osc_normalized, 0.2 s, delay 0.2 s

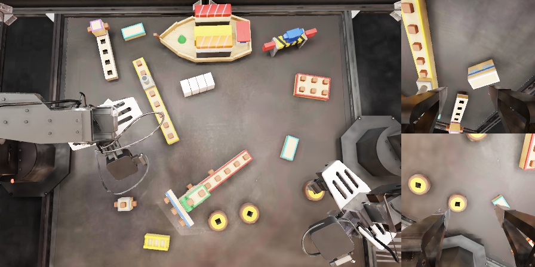R -105 -230 177, -11 16 -98, 82 57 0, 58. L 84 214 132, 21 10 -97, -44 90 0, 53. Camera -29 15 697, 13 0 -99, -1 -100 0

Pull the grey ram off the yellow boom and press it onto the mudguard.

[-0.021, -0.096, 0.035, -0.061, -0.033, 0.011, -0.98, 0.055, -0.018, -0.044, 0.006, -0.007, -0.026, -0.81]
